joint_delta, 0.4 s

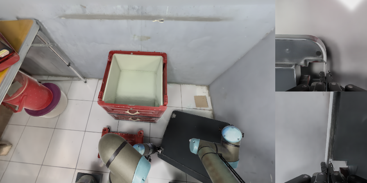R joints -98 -104 -134 -16 59 2, 428 -639 260, 17 -54 -82, 29 83 -49, 4. L joints -124 -145 -131 30 66 -21, 279 -179 41, 8 -55 -83, 32 81 -50, 4. Camera 296 -44 1135, 41 7 -91, 9 -100 -4

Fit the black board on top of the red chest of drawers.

R495621534379518504496 L480658447429552477497
